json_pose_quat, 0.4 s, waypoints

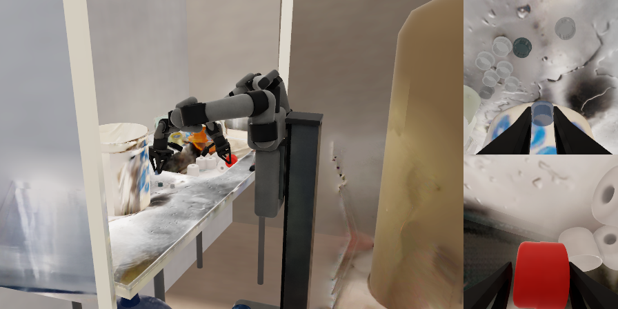R 323 -386 -31, -39 -14 -91, 34 -94 0, 51. L 466 105 86, 8 16 -98, -92 40 -1, 20. Base. Camera -339 1697 796, 28 -90 -34, -95 -30 0
{"right": {"position": [0.323, -0.386, -0.031], "rotation": [0.035, 0.963, 0.169, -0.210], "gripper": 0.051}, "left": {"position": [0.466, 0.105, 0.086], "rotation": [0.081, -0.545, 0.833, 0.046], "gripper": 0.020}, "base": [0.000, 0.000, 0.000]}

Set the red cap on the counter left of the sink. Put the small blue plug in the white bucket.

{"right": {"position": [0.324, -0.314, 0.105], "rotation": [0.035, 0.928, 0.327, -0.176], "gripper": 0.030}, "left": {"position": [0.460, 0.105, 0.245], "rotation": [0.047, -0.621, 0.782, 0.001], "gripper": 0.005}}
